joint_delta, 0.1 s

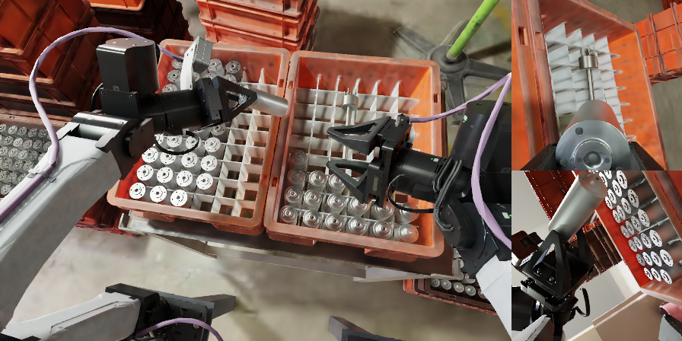R joints 6 70 47 -15 -57 81, 294 -58 240, 34 88 -34, -49 -14 -86, 54. L joints -3 80 55 -13 43 -31, 372 98 226, 54 -71 -45, -17 -62 76, 34. Camera 94 -15 666, 33 15 -93, 17 -98 -10

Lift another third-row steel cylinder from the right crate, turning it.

R573560625255706476499 L487586713256397819484
